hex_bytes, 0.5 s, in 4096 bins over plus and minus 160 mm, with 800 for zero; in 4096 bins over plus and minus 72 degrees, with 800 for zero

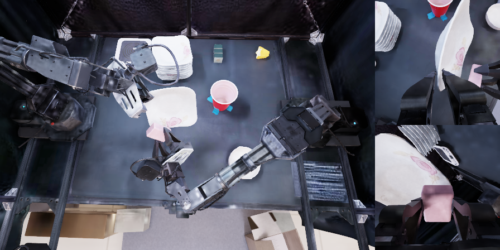R -86 613 198, -39 17 90, -63 67 -40, 35. L -113 531 286, 45 85 26, 48 1 -88, 8. Camera 805, -1 94 35, 100 1 0

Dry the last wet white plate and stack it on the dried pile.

8798AC95D7FC80E801FFF8077FB7FE800800800FFF
